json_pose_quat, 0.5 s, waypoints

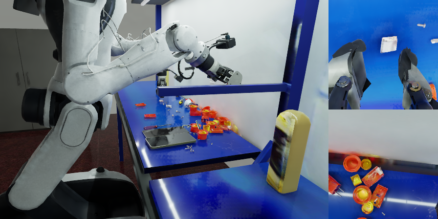R 460 -259 190, 81 8 -59, 12 -99 3, 120. L 347 243 38, 1 0 -100, -12 -99 0, 34. Camera 29 -947 324, 26 92 -29, 96 -27 1
{"right": {"position": [0.460, -0.259, 0.190], "rotation": [0.013, -0.889, -0.062, -0.454], "gripper": 0.120}, "left": {"position": [0.347, 0.243, 0.038], "rotation": [0.000, -0.998, 0.062, -0.004], "gripper": 0.034}}

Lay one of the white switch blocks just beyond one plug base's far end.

{"left": {"position": [0.344, 0.237, 0.015], "rotation": [-0.003, -0.997, 0.076, -0.001]}}
